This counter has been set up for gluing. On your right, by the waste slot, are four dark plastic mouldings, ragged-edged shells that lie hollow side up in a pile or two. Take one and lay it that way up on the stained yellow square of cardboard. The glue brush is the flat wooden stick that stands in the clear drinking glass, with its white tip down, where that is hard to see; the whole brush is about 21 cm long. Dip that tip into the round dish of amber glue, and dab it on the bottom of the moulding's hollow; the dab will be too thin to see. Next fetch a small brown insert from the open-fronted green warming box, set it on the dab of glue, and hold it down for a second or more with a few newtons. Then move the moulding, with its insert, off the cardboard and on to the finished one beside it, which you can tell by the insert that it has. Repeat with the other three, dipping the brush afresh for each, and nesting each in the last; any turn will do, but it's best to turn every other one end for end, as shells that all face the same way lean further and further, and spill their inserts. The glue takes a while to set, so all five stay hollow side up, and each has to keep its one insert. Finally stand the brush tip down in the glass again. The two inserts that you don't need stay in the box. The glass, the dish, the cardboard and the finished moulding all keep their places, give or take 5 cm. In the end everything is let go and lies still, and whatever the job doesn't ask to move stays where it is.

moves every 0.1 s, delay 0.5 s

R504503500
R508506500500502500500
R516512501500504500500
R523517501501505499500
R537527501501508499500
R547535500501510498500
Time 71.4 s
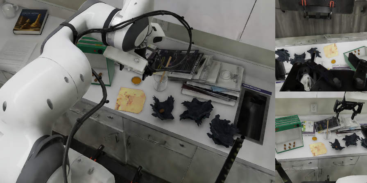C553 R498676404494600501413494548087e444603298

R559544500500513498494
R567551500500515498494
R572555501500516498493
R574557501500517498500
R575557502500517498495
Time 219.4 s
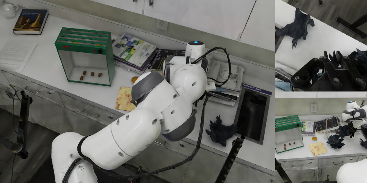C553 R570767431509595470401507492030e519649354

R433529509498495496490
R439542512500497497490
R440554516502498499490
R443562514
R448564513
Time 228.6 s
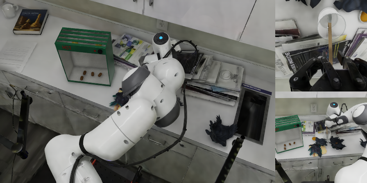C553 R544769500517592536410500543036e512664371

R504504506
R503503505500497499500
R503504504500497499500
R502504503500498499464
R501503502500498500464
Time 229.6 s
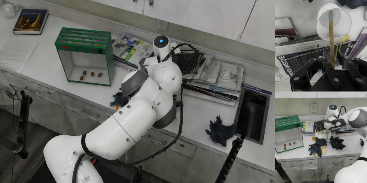C553 R545775503517591537409500542029e511672375

R499499500500500501488
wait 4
R500491501
R501482503
R503469504
R504459503500501499490
R504446499501501497490
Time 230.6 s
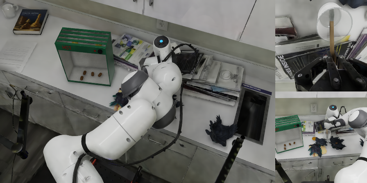C553 R545776504517591537409500541012e511673375

R503435495502501496490
R499436489502501496490
R496440483502501496490
R487458476501502497490
R478474471500502498490
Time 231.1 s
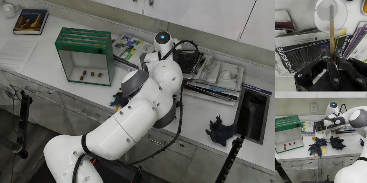C553 R546768508516590540409498541012e511670374

R464494469
R453507468
R444517477499502498490
R441522487499503498490
R444522502499503497490
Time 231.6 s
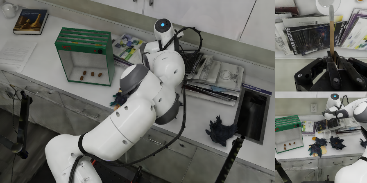C553 R546746510519587546408499540012e511659371

R448520516499503497490
R462518528500503497490
R475519537501504497490
R491528534501504497490
R499537528501504498490
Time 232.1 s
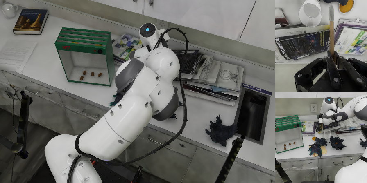C553 R526751507517587546408498539012e508653371

R505537517501504498490
R509533510501504498490
R509520506501503497490
R508508505501503497490
R506501504501503497490
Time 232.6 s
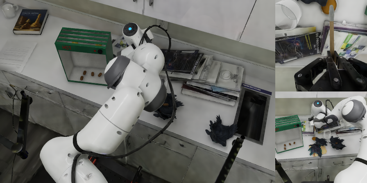C553 R510759517518587545408498539012e500658380

R505498503501502497490
R504499502501502498490
R504500501501502498490
R503501500
R502501500
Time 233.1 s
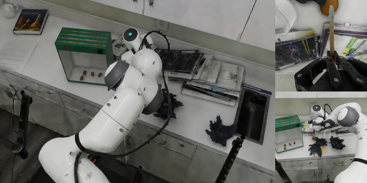C553 R511769519518588545408498540012e499667384

hold
hold
hold
hold
hold
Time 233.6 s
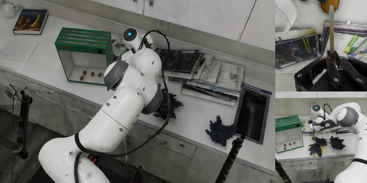C553 R512768520520587545409500541012e498668384

R501505500
R501511502
R501515502
R500517503
R499518504
R499517504
R499516504
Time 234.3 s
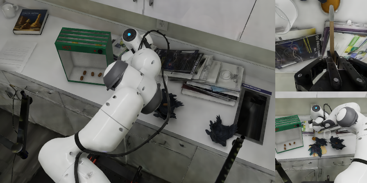C553 R512769520521587545409500542012e498668384

R499515504
R499514502
R498513501
R498512500
R498511499
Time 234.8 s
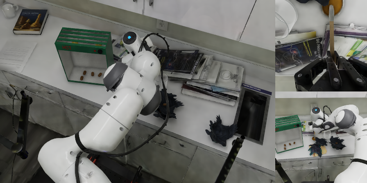C553 R513774520521587544409501542012e497671385

R497502498
R497492497
R496476496
R496460495
R491447486499495500490
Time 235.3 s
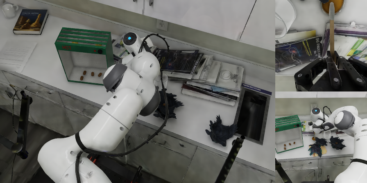C553 R513775521522586546409500542012e497673386

R488438475498490500490
R483435459497483499490
R478435446496478499490
R474448436496474499490
R470461430496472499490
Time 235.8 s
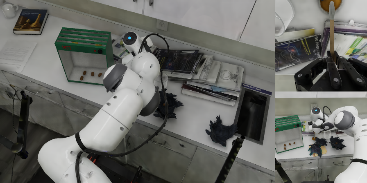C553 R513772523521586547409499542012e498672385

R468482429496470499490
R467496431497470499490
R473511444497477499490
R479519457498484499490
R486523473499490498490
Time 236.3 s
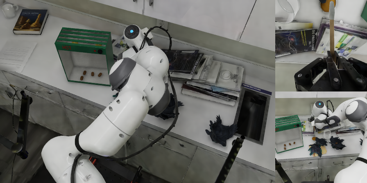C553 R507754515511585551403498524012e504657376

R491525486500493497490
R495520495501495497490
R497513500501497498490
R499506501
R500504499
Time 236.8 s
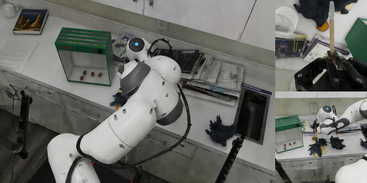C553 R498760496497587549400497498012e512652366

R500502498
R500502497
R501501496
R501501496
R501501496
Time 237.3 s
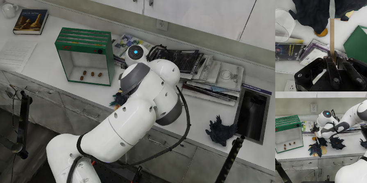C553 R497767494496587550400499493012e512654367

R501501496
R501501496
R501501497
R501501497
R501500497
R501500497
R502491497
R503481497
R513469498
R524458499499502500490
R531455500
R533455501500501499490
R525473500
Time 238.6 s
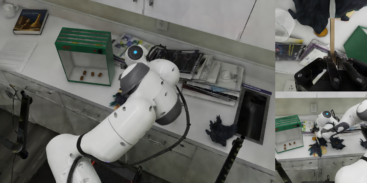C553 R496768495496587550400499493012e512654367

R516489501
R507507502
R501519504
R499520507
R499515512503498500490
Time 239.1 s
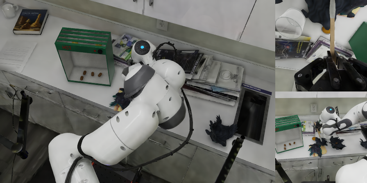C553 R506760495498587550400499497012e515653363

R500502516504499500490
R501492517505499500490
R502486517505500500490
R502484515504500500490
R502485514504500500490
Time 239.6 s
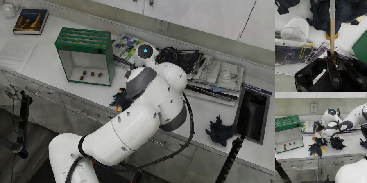C553 R509768491498589546400500497012e516655363

R501485514504500500490
R500487512503500500490
R499490508
R499494504
R499497501
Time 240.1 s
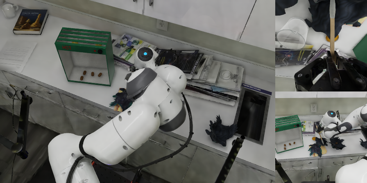C553 R509771491498588547400500496012e516658364

hold
R500501498
R500501498
R500501498
R500501498
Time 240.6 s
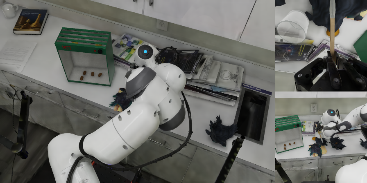C553 R509768495498587550400500496012e516658365

R500501498
R500501498
R500501498
R500501498
R499491498
R499482498
R496466496500499500490
R495454493499497499490
R488451486498494498490
R481451480498491497490
R470464472497487497490
R463476467497485496490
R462497465497484497490
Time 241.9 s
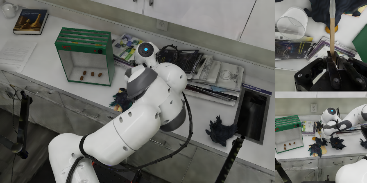C553 R508762497497586551400498497012e516656363

R463513467498484497490
R474528474499488497490
R483535482500492497490
R493540492502495498490
R497542499502497499490
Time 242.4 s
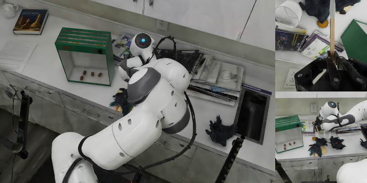C553 R499748493490586551401498485012e517649357

R498535504503499499490
R500526509503500499490
R501514511503500499490
R502505512503500499490
R502500511504500499490
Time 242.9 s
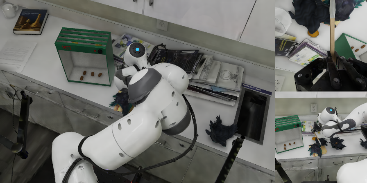C553 R490760483486588546404499474012e518649356

R502499510503500499490
R502499509503500499490
R501499508503500499490
R501500507
R500500505
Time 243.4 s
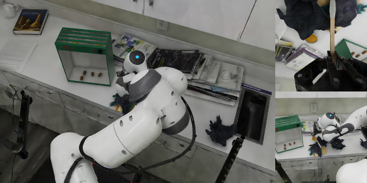C553 R489768482485588545404498473012e518654359

R500500503
hold
hold
hold
hold
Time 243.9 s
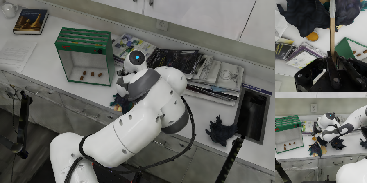C553 R489768484486587547404500472012e517654360

hold
R501492499
R502484499
R509474501
R517466502499501500490
R528465502
R536467502497501498490
R534478500497500498490
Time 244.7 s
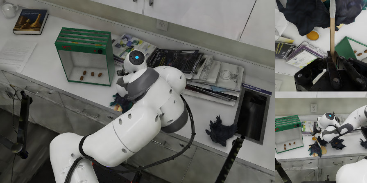C553 R489768485486587548404500473012e517654361

R529488499497500498490
R519505497497499499490
R511518497497498499490
R505530497497497500490
R502538498497497500490
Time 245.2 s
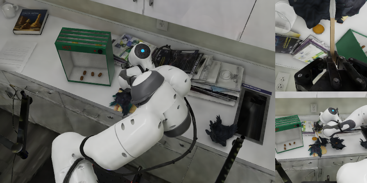C553 R497757489487585551403499476012e519653357

R500533500498497500490
R499525502499497500490
R500514504501497499490
R501505504501497499490
R502501503501497499490
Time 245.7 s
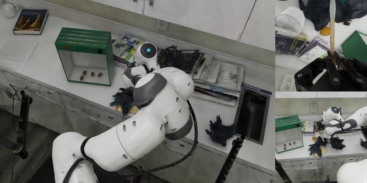C553 R504760488489586549402500478012e521655356

R502500501
hold
hold
hold
hold
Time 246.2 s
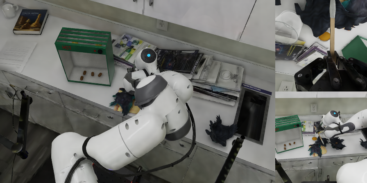C553 R503768489488587548403499478012e521660358

hold
hold
hold
hold
R499490499
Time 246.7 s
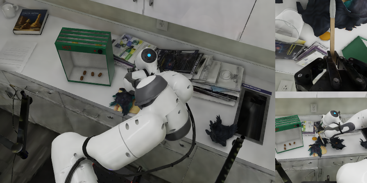C553 R504768489488587549403500475012e521660358

R499480499
R499469499
R500462496
R501457492497500498490
R502454489496500497490
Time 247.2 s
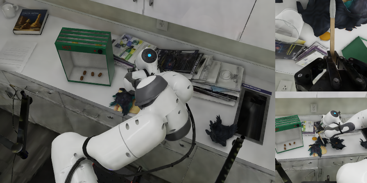C553 R504768489487587548403500475012e521660358

R511460491496503497490
R519468495497507497490
R535479503498512497490
R547485511499517498490
R563487522500522498490
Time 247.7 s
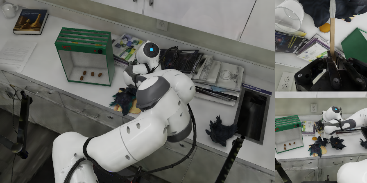C553 R504757493485584552403498475012e522658355

R574487531501526498490
R571486535502526498490
R565486536503524499490
R549493531502520500490
R539501526502517500490
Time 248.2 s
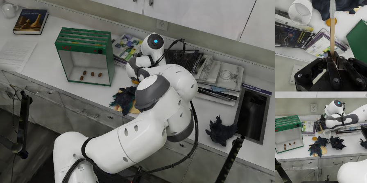C553 R514747495491584554401499485012e521653354

R524513517500512501490
R514520511500508501490
R507518507499506500490
R505512504499504500490
R504505503500504500490
